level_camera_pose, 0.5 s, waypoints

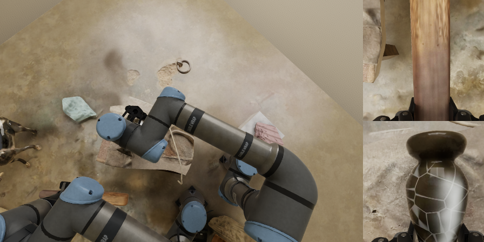R -209 758 63, -6 100 1, 90 6 -43, 51. L -390 671 -175, 0 100 0, -9 0 -100, 41. Camera 1059, 0 99 16, 100 0 0
R448690266494600501590506457051 L403668206500600500491500400041

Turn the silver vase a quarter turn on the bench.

R445689269493600501577506436011 L403668206500600500491500400001
